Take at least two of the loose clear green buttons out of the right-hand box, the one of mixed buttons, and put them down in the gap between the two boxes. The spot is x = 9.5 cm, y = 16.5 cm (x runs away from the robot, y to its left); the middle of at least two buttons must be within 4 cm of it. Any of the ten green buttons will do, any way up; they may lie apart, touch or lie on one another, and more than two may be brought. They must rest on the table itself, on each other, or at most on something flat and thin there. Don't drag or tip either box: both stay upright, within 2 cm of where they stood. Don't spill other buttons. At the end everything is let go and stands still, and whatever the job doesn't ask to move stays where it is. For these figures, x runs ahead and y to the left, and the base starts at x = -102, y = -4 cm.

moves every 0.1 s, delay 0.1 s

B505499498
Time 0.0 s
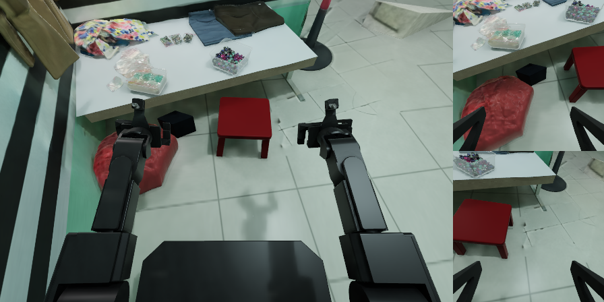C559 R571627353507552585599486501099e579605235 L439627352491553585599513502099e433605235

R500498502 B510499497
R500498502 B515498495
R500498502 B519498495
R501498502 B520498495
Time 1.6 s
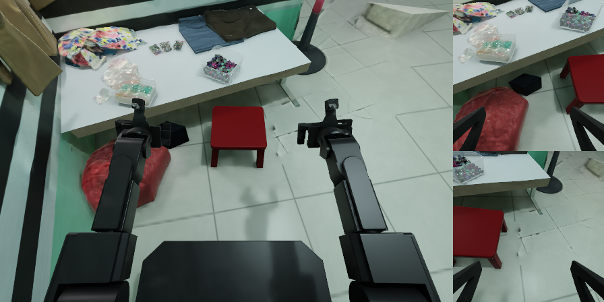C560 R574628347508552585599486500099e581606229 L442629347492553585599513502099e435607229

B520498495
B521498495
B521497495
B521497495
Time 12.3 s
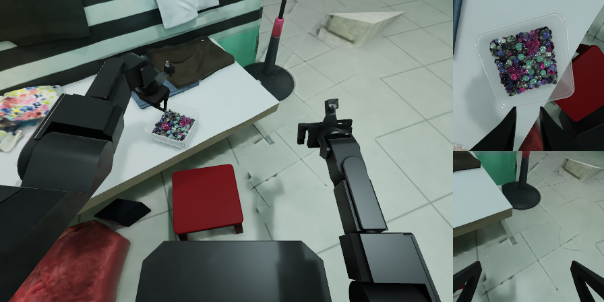C559 R574627350508552585599486500099e580605232 L446631371507599511582501443027e427574289

R500531500e500531500 L500531500e500531500
R500535500e500535500 L500535500e500535500
R500539499e500539500 L500538500e499539500
R500541499e501543500 L502538500e498542500
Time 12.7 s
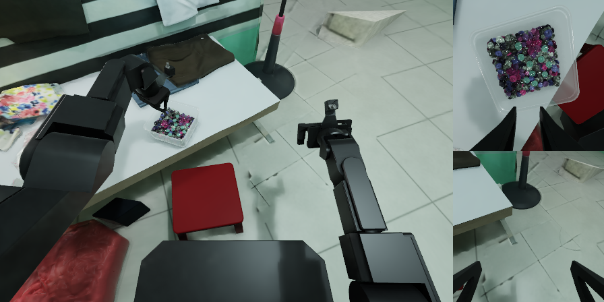C560 R568634347508551586599486500099e574611228 L440640366506599511582501443027e422580285

R500541499e501546500 L501537500e495545499
R500542499e501550500 L501537500e492548499
R500542498e502554500 L500538500e490551499
R500541498e503558500 L500538500e488555498
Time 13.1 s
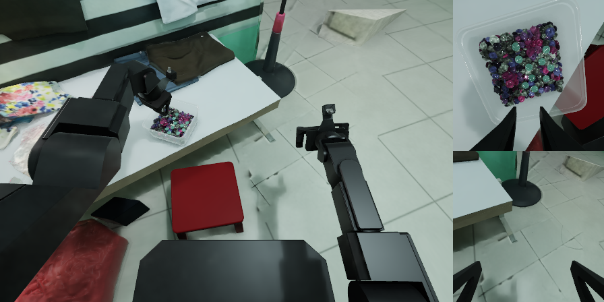C560 R571635353507551586599485500099e577608235 L443640372506599511582502443027e428577292

R500540499e504562500 L501537500e485558498
R499541499e504566500 L502537500e483562497
R500535499e505562500 L501530500e480559496
R500527499e507559500 L502524500e478556495
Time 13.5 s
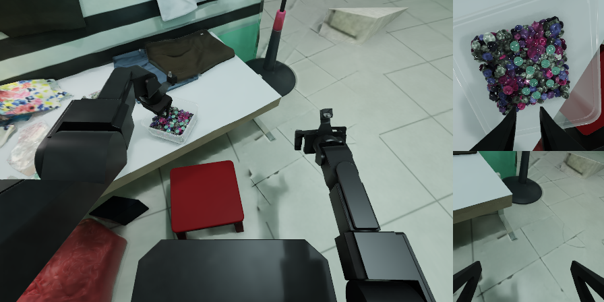C560 R571639350506552585599485501099e578608232 L443644368507599511583500445027e431577289

R500521500e507557500 L499521501e477554495
R500518501e507555500 L496520502e477552494
R500518501e507553500 L494520502e478551494
R501518501e507551500 L493520501e479549494
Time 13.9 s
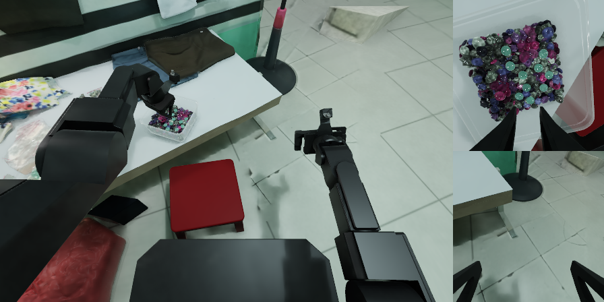C560 R572637352506552585599485501099e579608234 L447641370509599510583499444027e432577291

R501519500e507549500 L491521500e478547494
R500519500e507547500 L489523499e479546494
R500519500e506545500 L486525497e479544494
R499519500e506543500 L488526497e481543494
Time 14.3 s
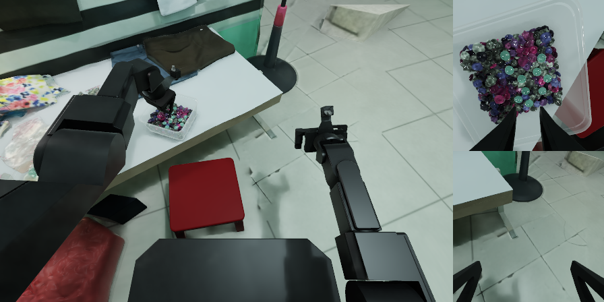C560 R574636353507552585599485501099e580608235 L451639373509599511582498443027e433577292

R499519500e505541500 L487526497e482541494
R500519500e505539501 L489525498e484539495
R500519501e505537501 L488524498e485537495
R500520501e505535501 L489524498e486536495
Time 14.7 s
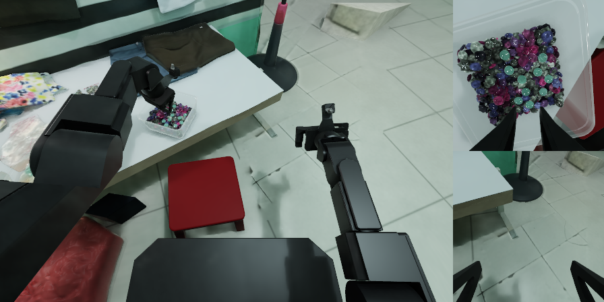C559 R574634355508552585599486499099e579608237 L451637376509599510582499442027e431576295

R501520500e506533500 L489524498e487534495
R500519500e505531500 L489525497e488533495
R500518500e505529500 L488525497e489531495
R499517500e504526500 L489523497e490528495
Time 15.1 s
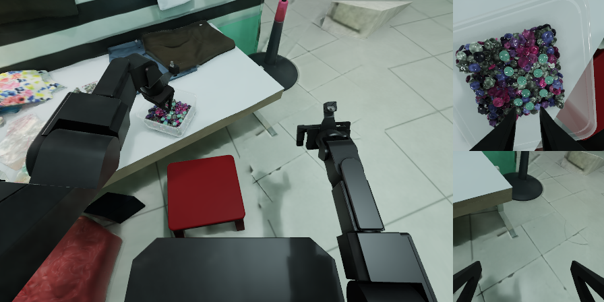C559 R570632352507552585599486501099e577608234 L446635371509599511583499444027e427576290

R499517500e503523500 L489522497e492525495
R499516500e502521500 L489522498e493523496
R499516500e502518500 L490521497e495520496
R499513500e502515500 L489518497e495518496
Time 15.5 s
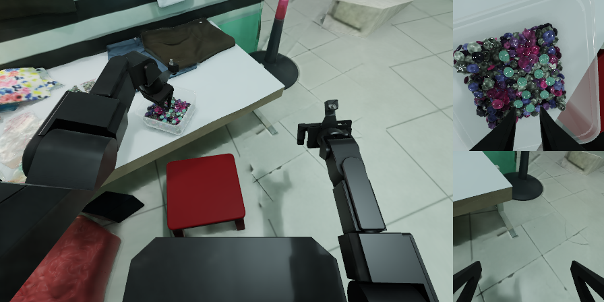C560 R573632350507552585599486500099e579609232 L448635370508599511582499443027e428577289

R499510500e502512500 L489515497e495515496
R499508500 L490512497
R499504500 L490509497
R499502499 L489506496
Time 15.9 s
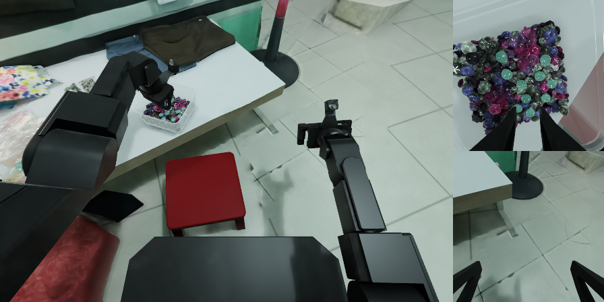C560 R572625351507552585599486500099e578602233 L448628372508599511582499443027e427570291

L489505496
L489505497
L491504498
L495501500
